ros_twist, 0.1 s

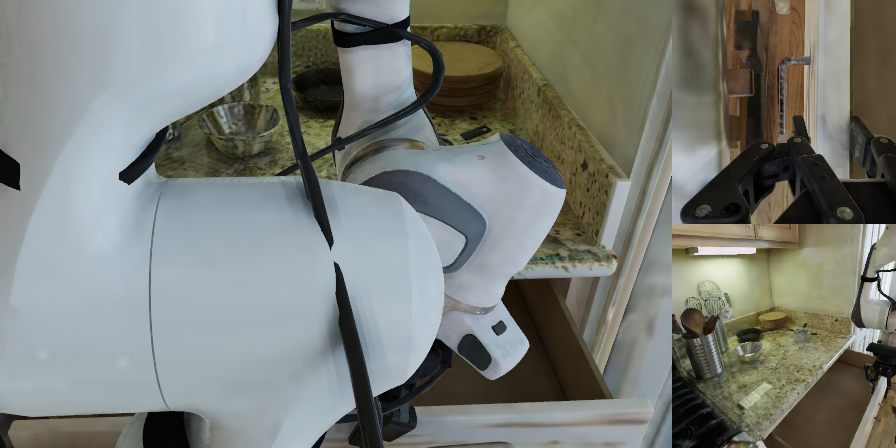R 206 -122 -52, 1 40 -92, 100 -4 -1, 36. Camera -250 -54 522, 82 -8 -57, -9 -100 0

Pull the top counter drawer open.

twist: {linear: {x: 0.003, y: -0.001, z: -0.005}, angular: {x: 0.00, y: 0.00, z: 0.00}}
gripper: {position: 0.035}
